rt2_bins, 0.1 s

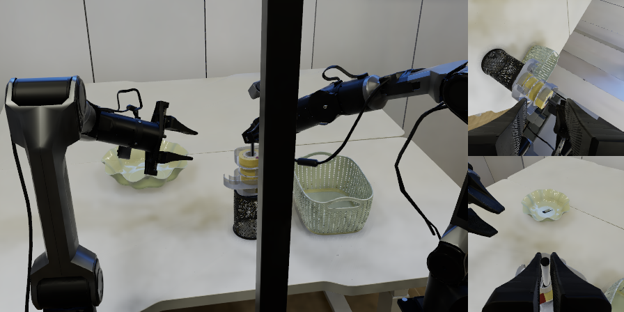R 333 -19 231, 63 55 -55, 65 -76 -2, 7. L 339 108 212, 29 -86 -41, 51 -22 83, 43. Camera -709 145 737, 88 -11 -47, -12 -99 0

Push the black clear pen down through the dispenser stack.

0 128 128 128 128 128 128 255 128 128 128 128 128 128 143
